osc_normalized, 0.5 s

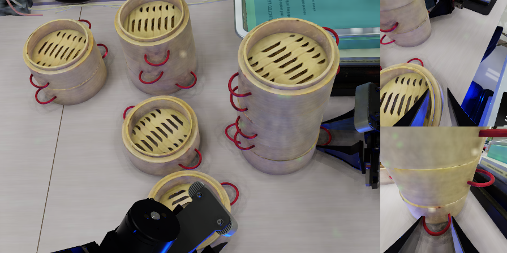R 386 -150 23, 18 94 -28, 98 -19 -2, 41. L 208 35 45, 42 -60 -68, -81 -58 0, 31. Camera 1 0 725, 50 10 -86, 3 -100 -9

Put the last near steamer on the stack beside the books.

[0.000, 0.000, 0.000, 0.000, 0.000, 0.000, 0.25, 0.003, -0.002, 0.001, -0.006, -0.008, -0.001, 1.00]
